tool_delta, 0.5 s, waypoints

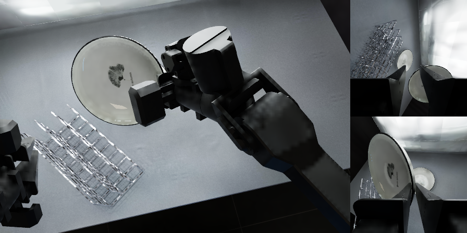R -20 483 260, -55 61 57, 82 26 51, 5. L -239 496 134, 6 63 77, 2 -78 63, 24. Camera 753, 0 93 36, 100 0 0

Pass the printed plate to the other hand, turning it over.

R514490475503512455495 L466525483482490459499
